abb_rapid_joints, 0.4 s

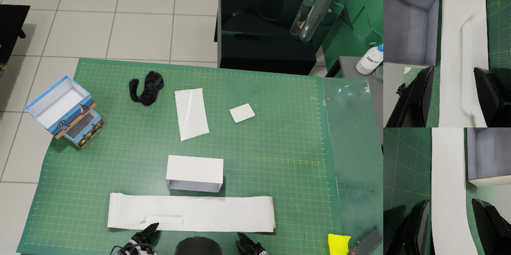R joints 25 -59 11 -18 -41 -26 -9, 164 -145 47, 64 65 -41, 54 1 84, 40. L joints 34 59 2 -19 37 -31 7, 172 156 50, 70 -61 -38, -49 -2 -87, 39. Camera 52 38 1151, 44 2 -90, 8 -100 2
T_ROB_R: MoveAbsJ [25.0,-59.1,11.0,-18.3,-41.4,-26.4,-8.6], vmax, fine, tool0;
T_ROB_R: g_MoveTo 39.9;
T_ROB_L: MoveAbsJ [33.7,59.2,2.3,-18.6,37.2,-31.4,6.7], vmax, fine, tool0;
T_ROB_L: g_MoveTo 39.5;

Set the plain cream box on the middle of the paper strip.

T_ROB_R: MoveAbsJ [32.6,-62.8,4.8,-18.9,-41.0,-28.9,-14.4], vmax, fine, tool0;
T_ROB_R: g_MoveTo 41.3;
T_ROB_L: MoveAbsJ [27.8,59.8,1.6,-18.1,36.7,-31.5,6.3], vmax, fine, tool0;
T_ROB_L: g_MoveTo 39.9;
